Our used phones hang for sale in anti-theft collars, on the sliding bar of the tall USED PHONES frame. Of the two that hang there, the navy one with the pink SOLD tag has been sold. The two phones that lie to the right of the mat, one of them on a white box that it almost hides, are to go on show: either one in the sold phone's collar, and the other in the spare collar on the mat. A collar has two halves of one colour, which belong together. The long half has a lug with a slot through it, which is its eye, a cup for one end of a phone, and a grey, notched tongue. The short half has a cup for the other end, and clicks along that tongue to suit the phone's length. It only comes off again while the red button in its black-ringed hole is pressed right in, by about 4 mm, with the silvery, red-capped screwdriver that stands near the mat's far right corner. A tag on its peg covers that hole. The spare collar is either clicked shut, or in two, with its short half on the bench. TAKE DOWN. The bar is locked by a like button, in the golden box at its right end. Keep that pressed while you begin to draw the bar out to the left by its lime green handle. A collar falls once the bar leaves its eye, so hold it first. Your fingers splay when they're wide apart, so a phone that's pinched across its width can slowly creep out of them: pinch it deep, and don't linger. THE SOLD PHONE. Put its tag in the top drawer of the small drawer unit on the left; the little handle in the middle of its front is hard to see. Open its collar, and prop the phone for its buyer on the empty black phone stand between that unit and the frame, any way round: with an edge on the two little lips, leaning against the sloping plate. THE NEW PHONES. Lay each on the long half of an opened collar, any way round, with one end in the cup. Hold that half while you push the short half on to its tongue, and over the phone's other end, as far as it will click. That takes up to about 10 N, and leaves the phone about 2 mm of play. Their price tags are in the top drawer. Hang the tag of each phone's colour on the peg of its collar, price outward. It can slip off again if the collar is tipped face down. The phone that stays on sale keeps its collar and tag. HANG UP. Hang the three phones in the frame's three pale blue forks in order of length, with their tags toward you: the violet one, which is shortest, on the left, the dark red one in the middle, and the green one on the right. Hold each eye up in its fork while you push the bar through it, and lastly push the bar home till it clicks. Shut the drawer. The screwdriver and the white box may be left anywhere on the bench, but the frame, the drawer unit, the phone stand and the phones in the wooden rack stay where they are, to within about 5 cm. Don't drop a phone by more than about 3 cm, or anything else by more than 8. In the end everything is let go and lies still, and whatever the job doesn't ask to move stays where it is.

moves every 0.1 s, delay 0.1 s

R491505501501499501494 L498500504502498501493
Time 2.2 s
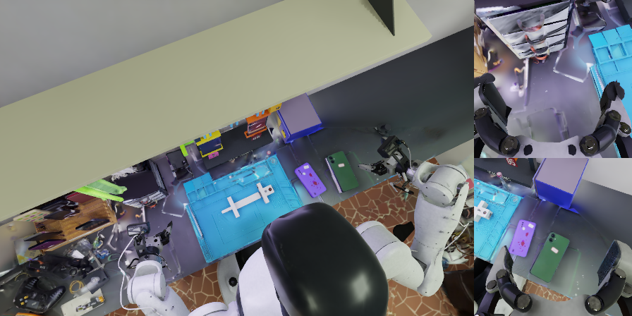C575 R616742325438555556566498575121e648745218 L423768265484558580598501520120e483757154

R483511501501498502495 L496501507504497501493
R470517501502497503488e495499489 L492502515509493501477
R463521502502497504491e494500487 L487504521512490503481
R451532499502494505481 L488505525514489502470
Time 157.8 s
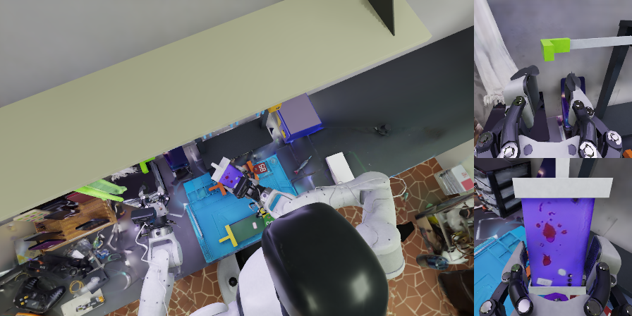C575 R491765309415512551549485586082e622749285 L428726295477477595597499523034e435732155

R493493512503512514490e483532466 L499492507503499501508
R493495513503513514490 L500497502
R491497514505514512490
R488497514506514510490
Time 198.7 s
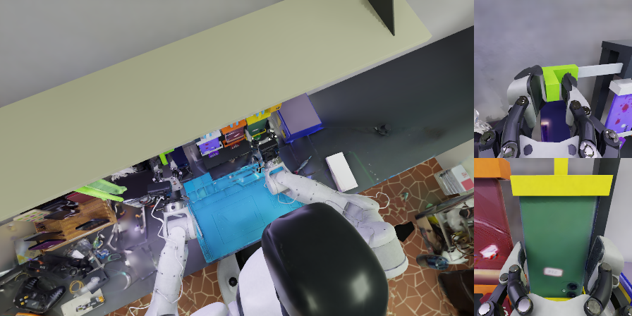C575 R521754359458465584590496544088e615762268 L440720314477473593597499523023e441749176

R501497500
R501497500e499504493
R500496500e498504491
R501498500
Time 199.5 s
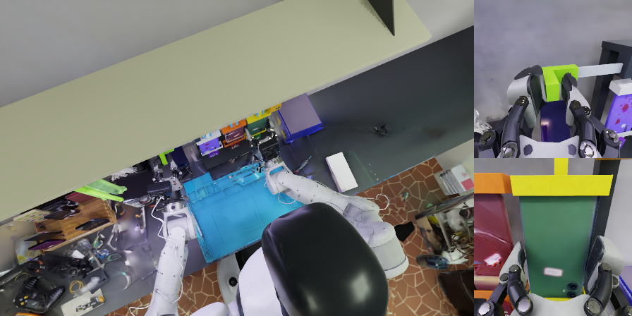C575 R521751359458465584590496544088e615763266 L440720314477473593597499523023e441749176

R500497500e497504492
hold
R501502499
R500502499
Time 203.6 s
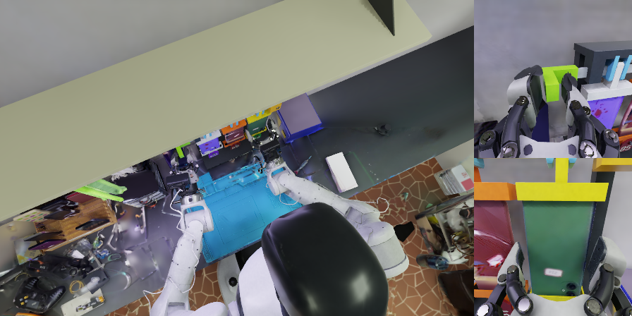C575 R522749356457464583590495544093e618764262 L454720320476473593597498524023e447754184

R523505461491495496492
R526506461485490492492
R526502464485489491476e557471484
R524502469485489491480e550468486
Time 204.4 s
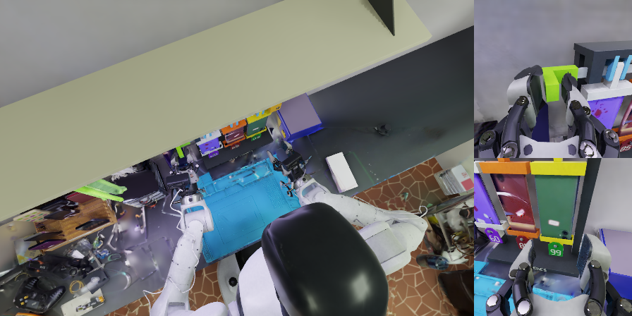C575 R537753335439496579580497561061e647749252 L454720320476473593597498524023e447754184

hold
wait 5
L503501502
L505501503
L506501503
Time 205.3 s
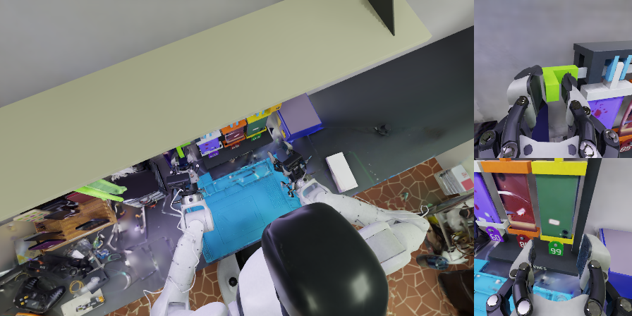C575 R537753335439496579579496561060e648749252 L454720320476472593597498524023e447755185

L506501503
L507501503
L509501503
L506501503
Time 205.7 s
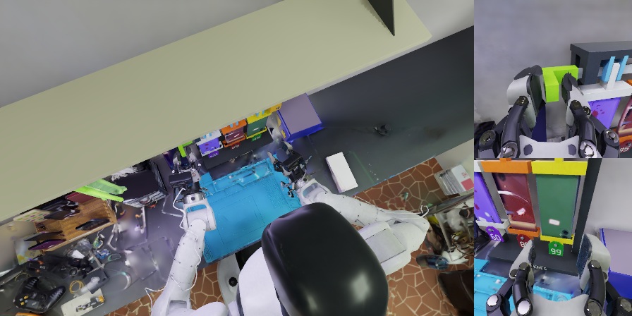C575 R537753335439497579579496561060e648749252 L456720321476472593597498525023e448755186

L507501503
L507501503
L506501503
L506501502
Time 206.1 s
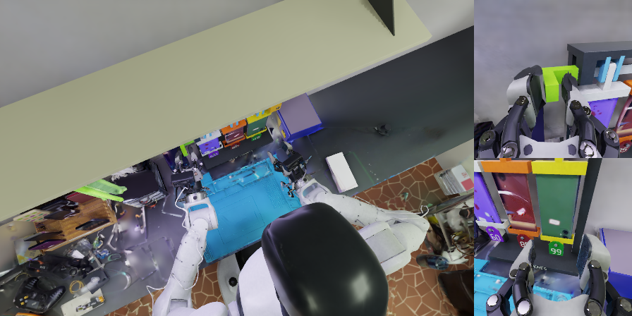C575 R537753335439497579579496561060e648749252 L457720321475472593597498525023e449755187

L506501502
L506501502
L506501502
L505501502
L505501501
L506501501
L506501502
L503501501
L501501499
L500501499
L498501498
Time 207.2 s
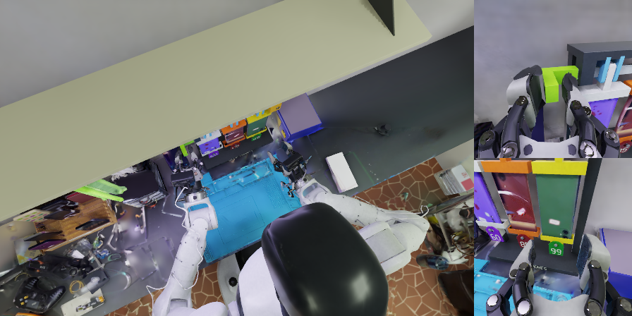C575 R537753335439497579579496561060e648749252 L457720321476472593597498524024e449755187

L496501498
L495501498
L494501498
L493500498
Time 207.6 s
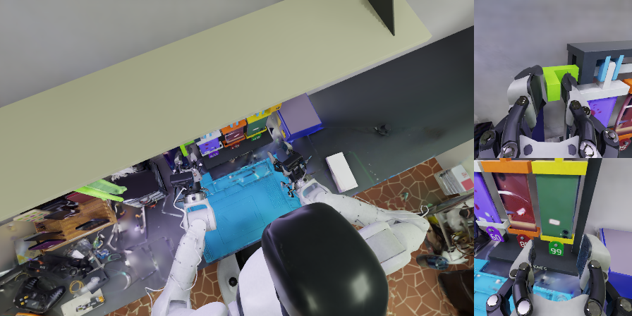C575 R537753335439497579579496561060e648749252 L456720321477472593597498523022e448755186

L492500497
L492500497
L493501498
L500500500500500500500
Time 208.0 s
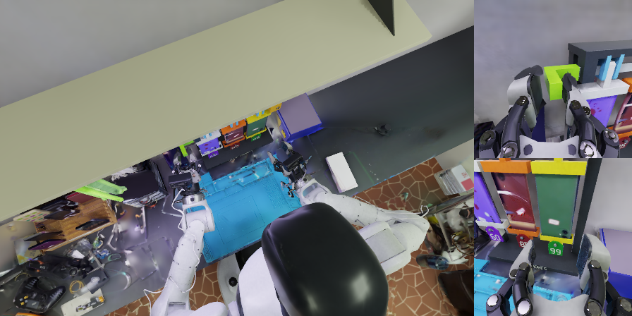C575 R537753335439497579579496561060e648749252 L456720320478473594598498522022e447755185

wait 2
L498501500
L498501500
L501502502
L504502505500498500500
L503502504500498500519
L502502502499500500519
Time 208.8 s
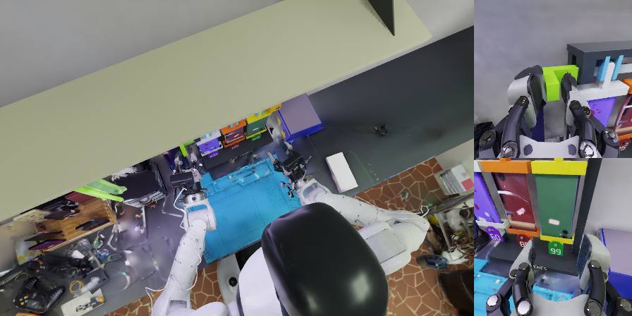C575 R537753335439497579579496561060e648749252 L457720321477472593597498523025e448755186

L501502498499500500513
L501501495499500500500
L505502484496502500508
L507503475493504499508
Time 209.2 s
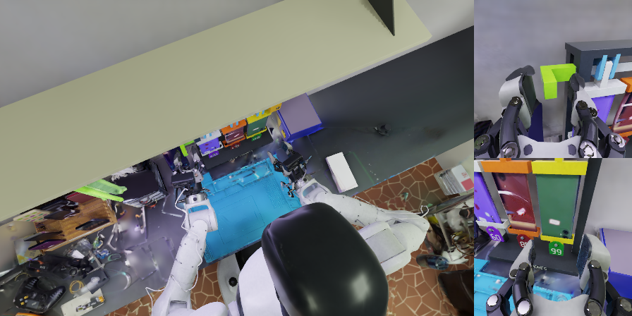C575 R537753335439497579579496561060e648749252 L458720319478474594597498523042e448754184

L509502467492505498513
L511501463491505499510e493486462
L508501472493503499509e497490471
L504500482496502499500
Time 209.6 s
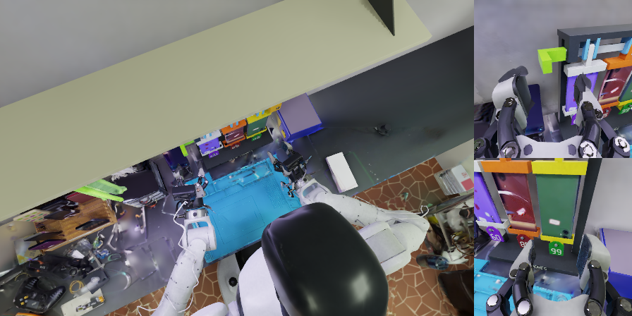C575 R537753335439497579579496561060e648749252 L462721308484486598599499516057e444750173

L501501492
L500500497
hold
hold
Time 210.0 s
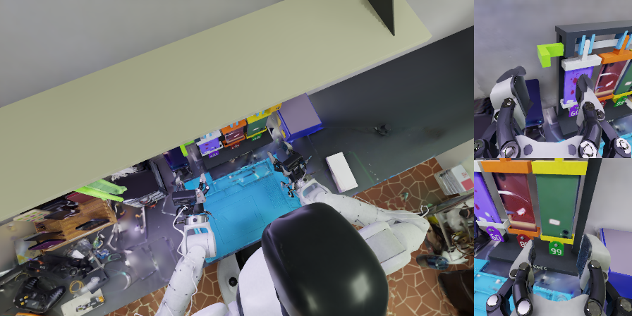C575 R537753335439497579579496561060e648749252 L463721305485488598599498515060e443748169

hold
hold
hold
hold
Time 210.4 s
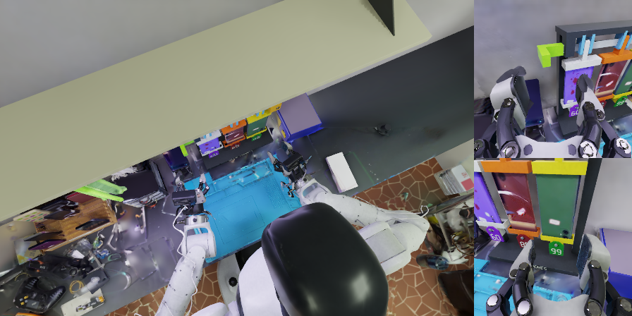C575 R537753335439497579579496561060e648749252 L463721305485488598599498515060e443748169

hold
hold
hold
hold
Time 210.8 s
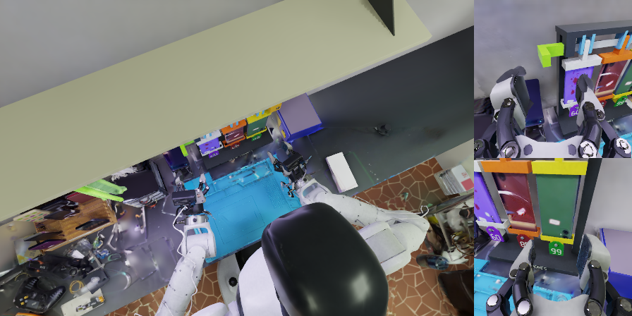C575 R537753335439497579579496561060e648749252 L462721305485488598599498515060e443748169

hold
hold
hold
hold
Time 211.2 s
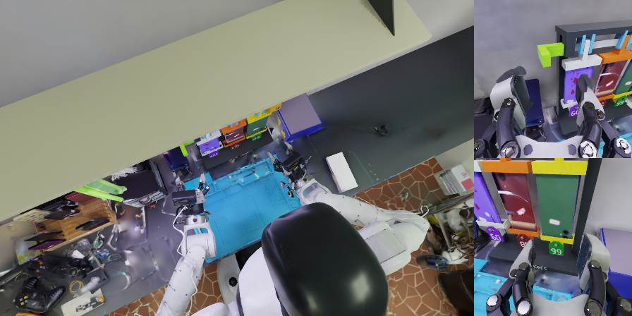C575 R537753335439497579579496561060e648749252 L463721305485488598599498515060e443748169

done
